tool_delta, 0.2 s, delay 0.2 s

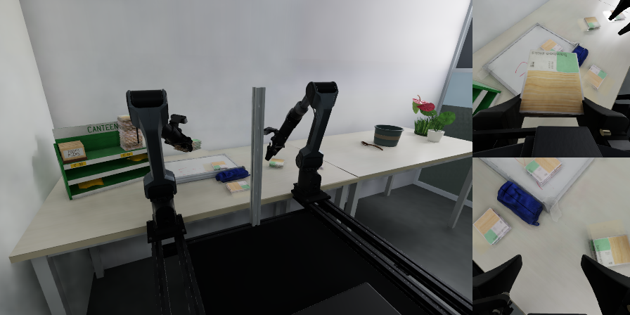R 183 407 1111, -39 91 14, 45 5 89, 99. L -226 322 969, 32 75 58, 86 3 -51, 69. Camera 519, 0 36 93, 100 -1 0

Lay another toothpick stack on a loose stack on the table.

R422587484476497556501 L430412441542503454489
